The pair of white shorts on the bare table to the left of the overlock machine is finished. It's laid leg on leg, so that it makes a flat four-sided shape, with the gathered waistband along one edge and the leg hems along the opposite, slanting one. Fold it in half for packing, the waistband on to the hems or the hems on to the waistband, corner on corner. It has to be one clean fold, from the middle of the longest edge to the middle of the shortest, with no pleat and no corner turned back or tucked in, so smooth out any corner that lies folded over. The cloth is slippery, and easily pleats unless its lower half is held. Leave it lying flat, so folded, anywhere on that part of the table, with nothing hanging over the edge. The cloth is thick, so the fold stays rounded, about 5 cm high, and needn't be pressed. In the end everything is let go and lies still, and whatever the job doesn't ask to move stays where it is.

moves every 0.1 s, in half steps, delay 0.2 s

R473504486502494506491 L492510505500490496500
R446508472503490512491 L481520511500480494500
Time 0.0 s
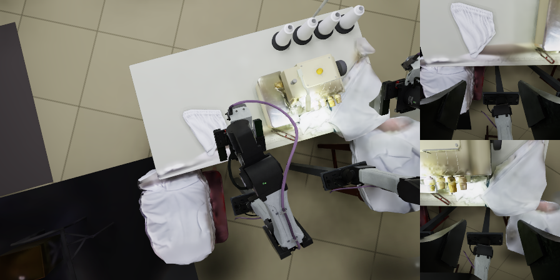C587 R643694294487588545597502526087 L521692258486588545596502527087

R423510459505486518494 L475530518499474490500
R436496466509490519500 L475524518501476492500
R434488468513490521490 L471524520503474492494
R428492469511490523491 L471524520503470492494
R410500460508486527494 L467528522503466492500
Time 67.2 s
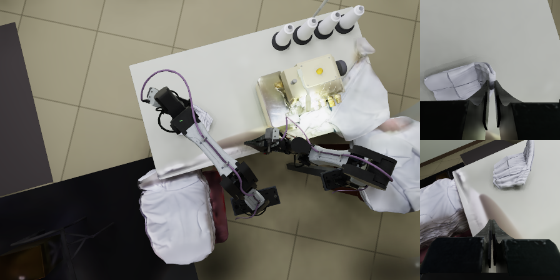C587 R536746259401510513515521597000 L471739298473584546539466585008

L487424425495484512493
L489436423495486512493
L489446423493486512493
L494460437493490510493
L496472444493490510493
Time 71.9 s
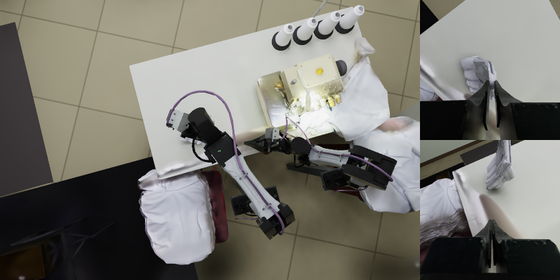C587 R536746259401510513515521597000 L484721276441572536538485591008

L517444515521486541494
L513440517522490533494
L505440512522488531494
L501442512522488530494
L507446512520490527494
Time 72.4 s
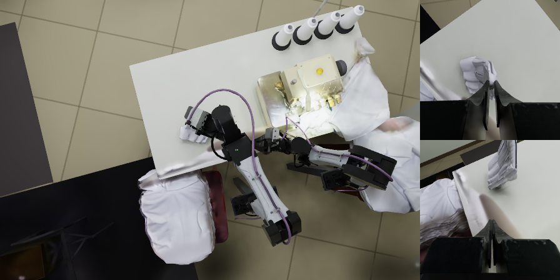C587 R536746259401510513515521597000 L489720278429560536539490592008

L509446513520492525494
L507446510521490523494
L507446509521490523494
L509446509521492523494
L504448506521492519494
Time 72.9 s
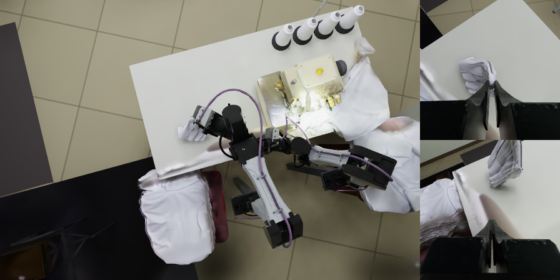C587 R536746259401510513515521597000 L492720279423552536538493592008

L500448506519492515494
L496448504519494513494
L496450506517494511494
L498452506517496511494
L498454504517496511494
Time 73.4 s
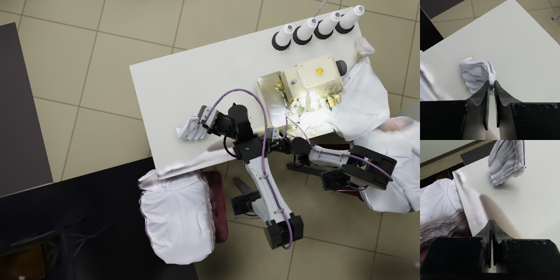C587 R536746259401510513515521597000 L493719280420548536537493593008

L498458504515496509494
L498470502512498505494
L498488504
L500496504
hold
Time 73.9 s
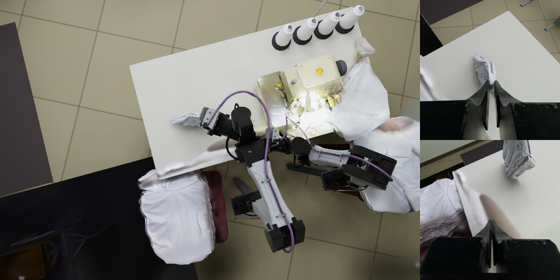C587 R536746259401510513515521597000 L493713280417541538536488593008

hold
hold
hold
hold
hold
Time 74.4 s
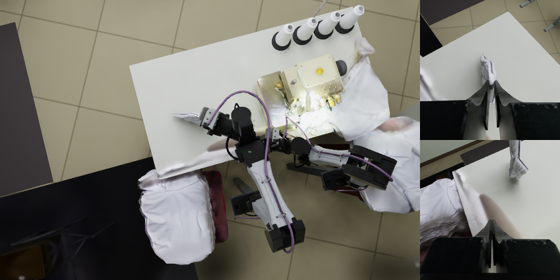C587 R536746259401510513515521597000 L493713280417541538536488592007

hold
hold
hold
hold
L505498512500498502494
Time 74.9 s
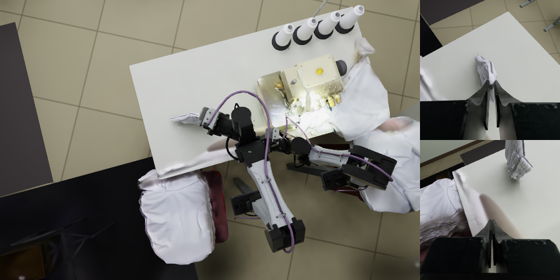C587 R536746259401510513515521597000 L493713280417541538536488592007

L508498525502496506494
L512496535501494508494
L508498539501490510494
L488506499502488506494
L469514460502486500494
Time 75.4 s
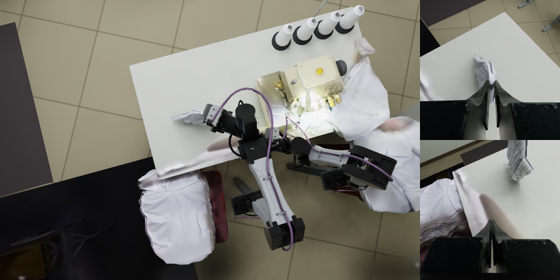C587 R536746259401510513515521597000 L496713284417540539537488592007

L462520439502486496494
L457530419501486492494
L463534417501492490494
L469538426499494488494
L462548437495498484494
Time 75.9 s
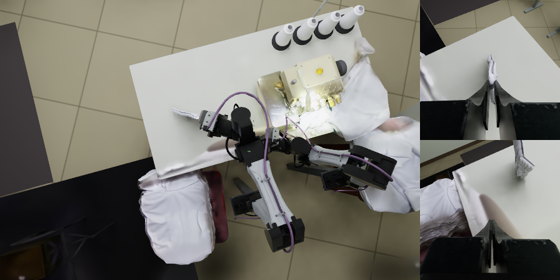C587 R536746259401510513515521597000 L491714277414539533530486594007

L457556449491504477494
L461562457489506477494
L463572455486508473494
L465582456482510471494
L469586458480510471494
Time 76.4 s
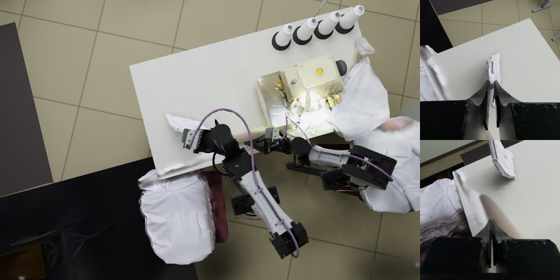C587 R536746259401510513515521597000 L480717265415545529522481596007

L475592450478508465494
L482590445479506459494
L493574455482506465494
L493570453482504463494
L495568454484504463494
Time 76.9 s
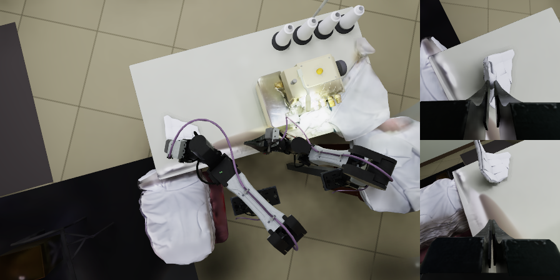C587 R536746259401510513515521597000 L470727256422557524517482597007

L495564456484502465494
L497566456484504463494
L502560464484506463494
L502558466484508463494
L512552473486508469494
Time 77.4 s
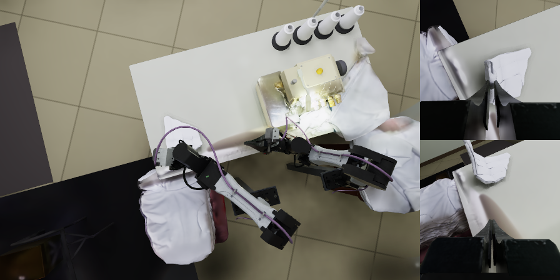C587 R536746259401510513515521597000 L465733249429568519511484598007

L516550475486508469494
L518548475488508471494
L514548473488506471494
L514550471488506471494
L516548473488506471494
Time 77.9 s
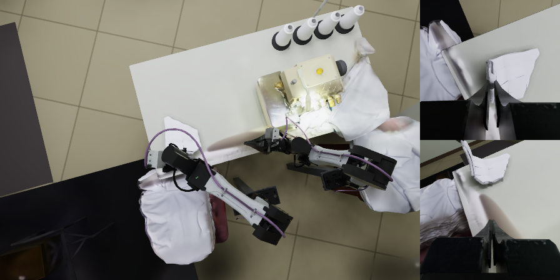C587 R536746259401510513515521597000 L462736246435574517510485598007

L516548475488508471494
L518546475488508473494
L522544477490508475494
L525540482489506477494
L527536484491506479494
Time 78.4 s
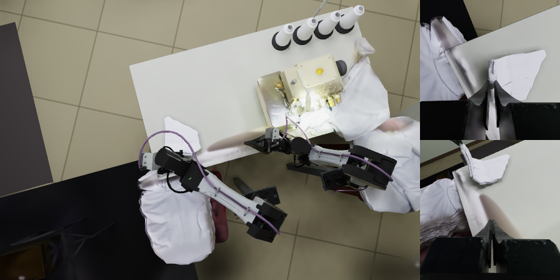C587 R536746259401510513515521597000 L459738244439578516509487599007

L525536484491506479494
L525536486491506479494
L525536486491506479494
L525532486491504481494
L523524487493504486494
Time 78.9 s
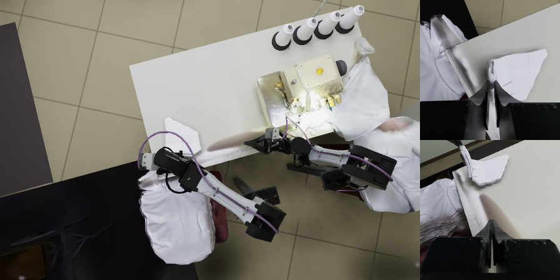C587 R536746259401510513515521597000 L460739243442580516509488599007

L514512493497502492494
L508506497
hold
hold
hold
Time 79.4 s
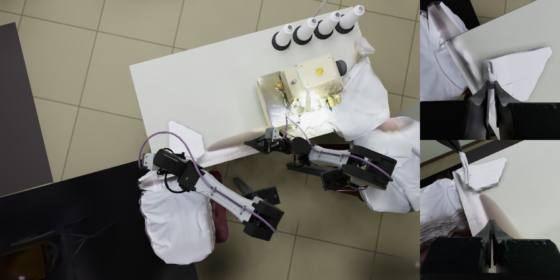C587 R536746259401510513515521597000 L463742241448584514510490599007

hold
R471504508494498498500
R443510514488496495500
R439512514488494495500
R433526512483492491500
R433538508479490485500
R417540509475488484500
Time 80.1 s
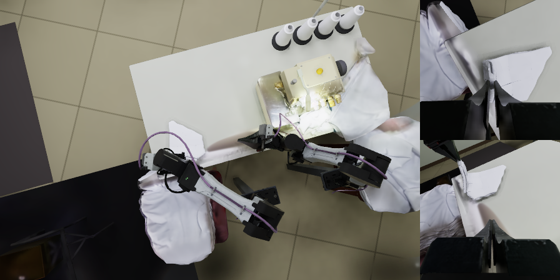C587 R529744262401508513514523596000 L463742241448584514510490599007

R440536504479490485500
R442540502477490484500
R438544502475490482500
R419544507473488484500
R440542502477490484500
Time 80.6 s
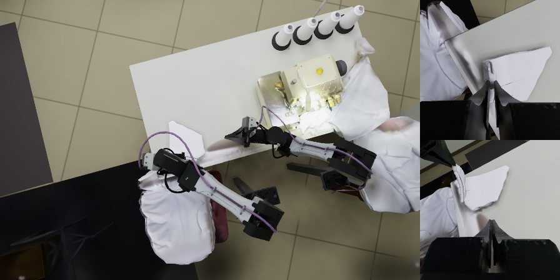C587 R515746265401513508512531594000 L463742241448584514510490599007

R442544502477490482500 L500498500
R438546502475488482500 L500496502
R421544507475488482500 L500494502498498502494
R444546500477490482500 L500492502
R447550490481492483500 L498488506
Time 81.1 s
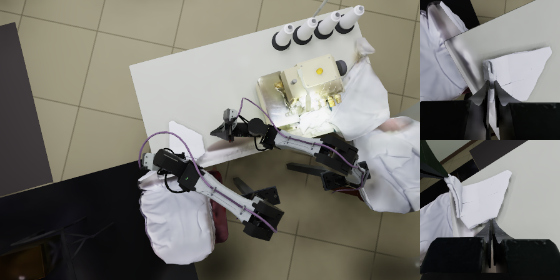C587 R499748269401517503509539592000 L463742241448584514510490599007

R439554484485494485500 L497484508498496502494
R423552483489494489500 L497480510498494502494
R421562475491494489500 L495472516496492504494
R423570477491496487500 L494466524494492504494
R449566483491500487500 L495472522494494504494
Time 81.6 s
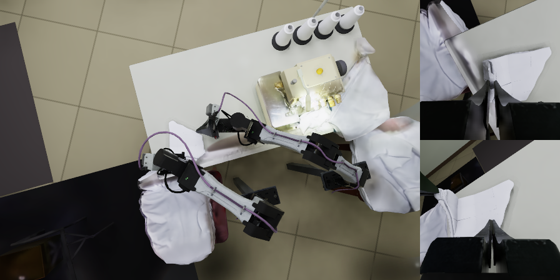C587 R484751271402518499507544590000 L463742241448584513509490599007

R477570488491500487500 L492472526492492503494
R494574494493502488500 L492472528492490505494
R498566498495502492500 L489470543490490505494
R500560498495502492500 L489470551490490505495
R502548498496502494500 L486478561484494505495
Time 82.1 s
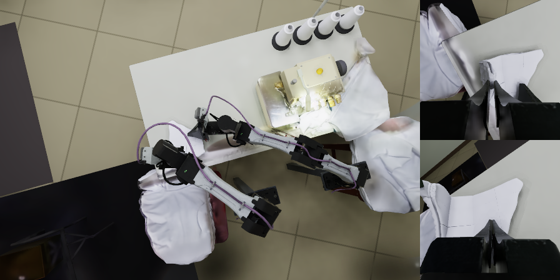C587 R476759269402521496506545589000 L462738247447584510507493599007

R502548498496502494500 L486484565480496503495
R502546498496502494500 L488494563478500501495
R502546498496502494500 L495502552476500498500
R500500500500500500500 L500500500500500500500
R500500500 L500500500500500500500
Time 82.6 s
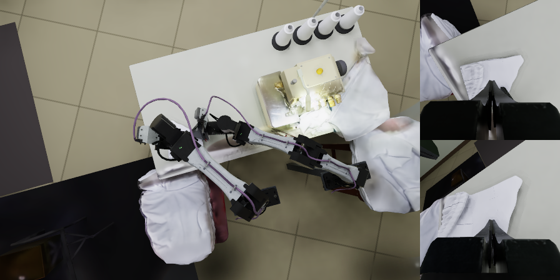C587 R476760269402521496506545589000 L459736262447584505509500600000

L500494496
L491476511506500506500
L493476514504500506500
L493476514504502506500
L493476512504502506500
L493478510504500506500
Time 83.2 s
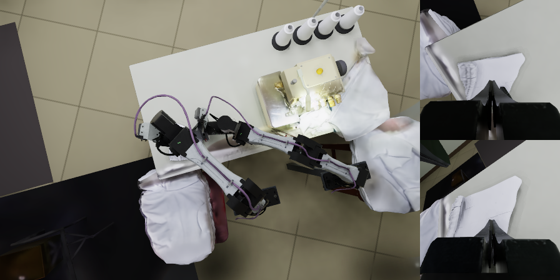C587 R476760269402520496506545589000 L460739262449586502510503600000

L493482508504500504500
L496484506
L498490502
L500496500
hold
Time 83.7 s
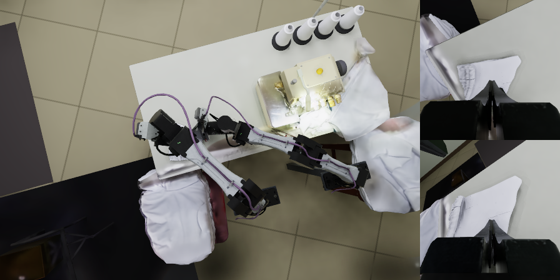C587 R476760269402520496506545589000 L459737263447585504510501600000

hold
R500504500 L503510484497496490517
R500506500 L504522470491490477517
R500510500 L504530464490488471525
R500514500 L507544456488486465512
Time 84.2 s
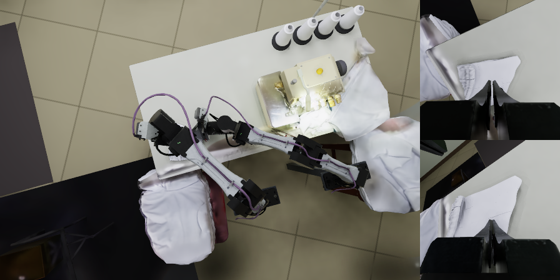C587 R476760269402520496506545589000 L459736263448585504509501600010

R500514500 L517558451485486459518
R500514500 L521556453485486459511
R500514498 L521560447485484453528
R500514500 L524566441483482449521
R500514500 L525560448485484455513
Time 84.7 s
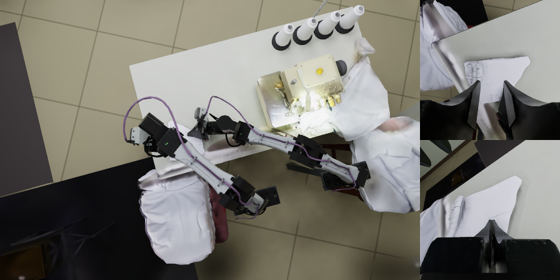C587 R476760269402521496506545589000 L456738258460591497502504600043

R500514500 L531562452487486457511
R500514498 L537556462488490463511
R502514498 L530550468490490467507
R502512500 L526548470492490469500
R502512498 L522540473492492475500
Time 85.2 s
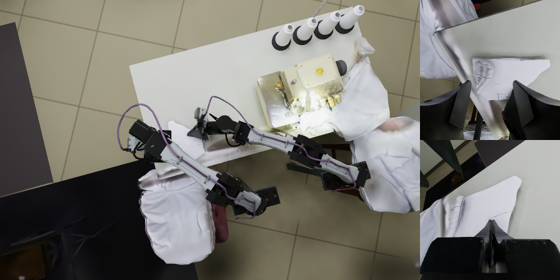C587 R476760269402520496506545589000 L457746252477597489496510599070

R502510498 L522536477493494480500
R502510498 L521536479493496482500
R502510498 L521540479495496484500
R502510498 L522544477495496484500
R502510498 L520550475495496484500
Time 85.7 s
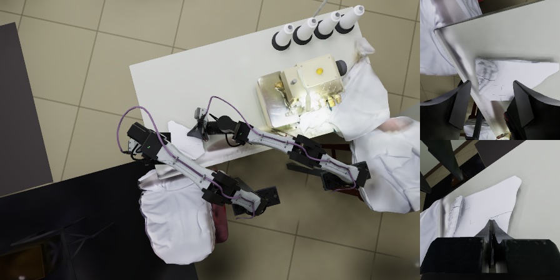C587 R476761269402520496506545589000 L457748250482597487494512599070

R502508498 L515542481495498488500
R502508498 L511534487497498490500
R502508498 L511530489499498490500
R502508498 L513530489499498490500
R502508498 L513530489497498490500
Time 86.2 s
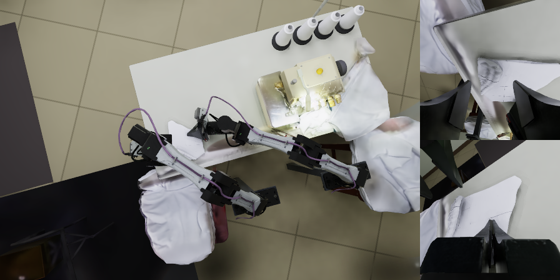C587 R476761269402520496506545589000 L458751248485598485494514599070

R502508498 L513530487497498490500
R502508500 L511522489497498490500
R502508498 L509520493499498492500
R502508498 L506514496498500494500
R502508498 L506510498
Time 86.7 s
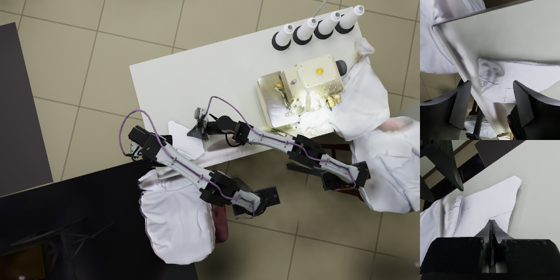C587 R476761269402520496506545589000 L459753247487598485493514599070

R502508500 L504504500
R502506500 L504502500
R502506498
R502506500
R502506498
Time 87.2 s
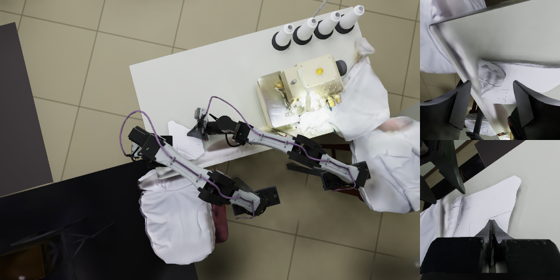C587 R476761269402520496506545589000 L459755247489598485493515599070

R502506500
R502504498
R502504498
R502504500
R502504500
R502504498
R502504500
R502504500
L503510492495500508500
L503522488493502516500
L497520490494504526500
L476494500501504542500
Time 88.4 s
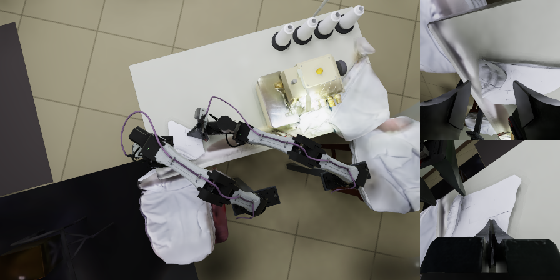C587 R476761269402520497506545589000 L461758245492598483494517598070

L470476498501504540500
L470478494500502534500
L471470488498502532500
L471460480498504534500
L472450474496504538500
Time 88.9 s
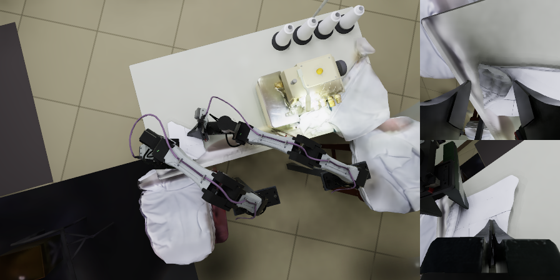C587 R476761269402520496506545589000 L463762244482597483494516599070

L470442470493504542500
L468438470493504544490
L464434472493504548490
L462440473491504548483
R502500504 L460446469487504549489
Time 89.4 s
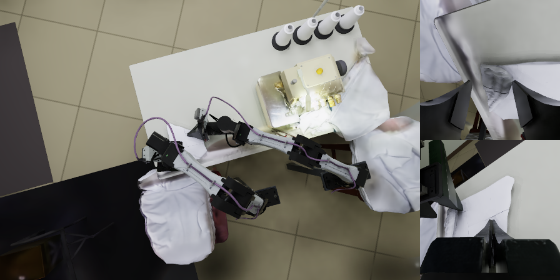C587 R476761268402520496506545589000 L465759241471594485495514599065

R502500506 L460460467487502547485
R502500504 L462470471489502543491
L459468481496502538494
L452462499502500534489
L449458509506500532490
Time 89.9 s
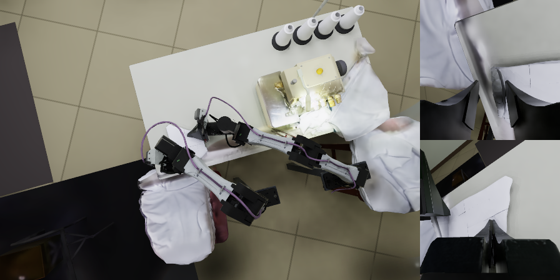C587 R476761268402520496505545589000 L465760235458588479496521598043

L455460515504498528481
L461462519504498526486
L463460518504498524492
L463462518505498522479
L463462518505498522480
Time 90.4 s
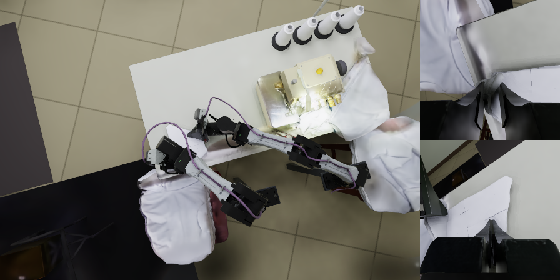C587 R476761268402520496505545589000 L464760235454586480496521598022

L463462518507496522484
L461462517506496524484
L461462517506496524484
L461464517507496522490
L463464516509496521490
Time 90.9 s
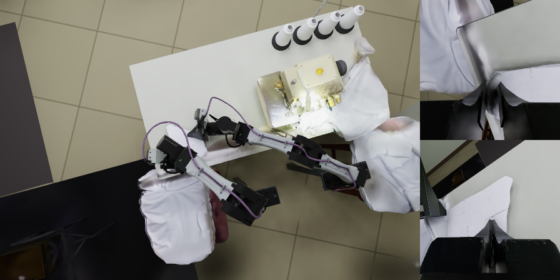C587 R476761268402520496505545589000 L464760235454586479497523597017

L463466516509496521490
L467470514509496519490
L473474510509496515490
L477478509507496512490
L484484507505496508490
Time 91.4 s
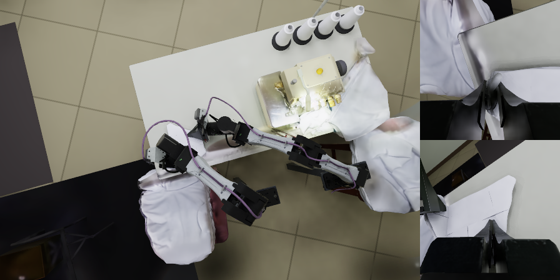C587 R476761268402520496506545589000 L462758236450584479496522597017

L488490507504496506490
L490494503504496504490
L494496502
L496498502
L496498500
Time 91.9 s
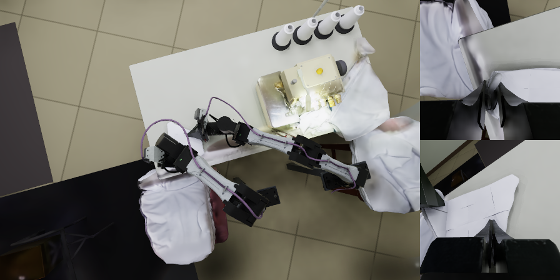C587 R476761268402520497506545589000 L460756238447583481496520598017

hold
hold
hold
hold
hold
